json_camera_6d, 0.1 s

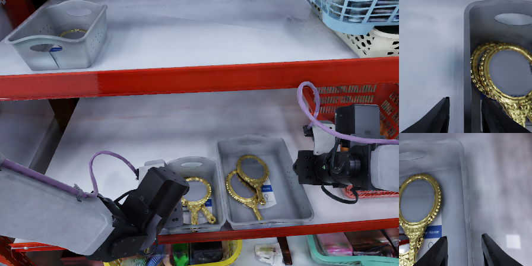R 236 79 607, -11 13 99, 99 5 10, 29. L -79 153 603, 8 0 100, 98 -16 -8, 27. Camera 566, -3 -74 -67
{"right": {"position": [0.236, 0.079, 0.607], "rotation": [0.032, -0.991, 0.132, 0.994, 0.045, 0.103], "gripper": 0.029}, "left": {"position": [-0.079, 0.153, 0.603], "rotation": [-0.160, -0.987, 0.017, 0.984, -0.161, -0.077], "gripper": 0.027}}

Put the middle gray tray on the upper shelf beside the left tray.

{"right": {"position": [0.236, 0.079, 0.607], "rotation": [0.033, -0.991, 0.133, 0.994, 0.046, 0.101], "gripper": 0.030}, "left": {"position": [-0.079, 0.152, 0.605], "rotation": [-0.163, -0.987, 0.013, 0.983, -0.164, -0.081], "gripper": 0.028}}
